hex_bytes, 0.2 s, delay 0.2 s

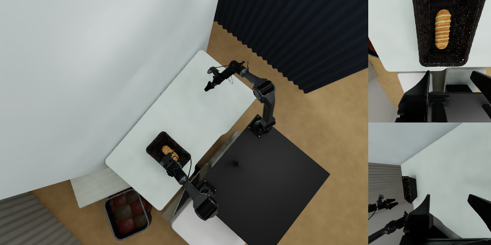R 170 1213 402, -60 69 -39, 50 71 50, 90. L -49 1201 -131, 2 100 -3, 69 1 72, 90. Camera 1414, 0 99 13, 100 0 0

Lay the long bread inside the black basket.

done
